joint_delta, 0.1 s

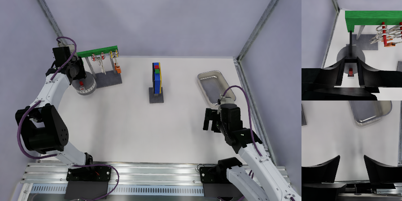R joints 12 43 29 -32 11 11, 223 -283 104, 71 -4 -71, -6 -100 0, 84. L joints 10 95 77 -22 -4 -2, 452 396 189, 74 19 -64, 25 -97 0, 36. Camera -110 12 854, 52 2 -85, 2 -100 -1

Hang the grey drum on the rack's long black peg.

L504562558511502497464
